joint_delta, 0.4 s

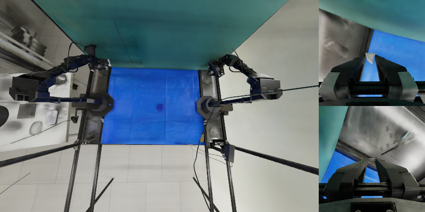R joints -92 -8 39 0 56 57, 288 -473 92, 5 0 -100, -84 -53 -4, 12. L joints 82 -15 48 -1 37 -24, 297 428 92, 32 -4 -95, 27 -95 13, 14. Camera -163 2 786, 21 -4 -98, 2 -100 5

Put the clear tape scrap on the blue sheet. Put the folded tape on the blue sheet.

R738493474495461531493 L304532429508533534493
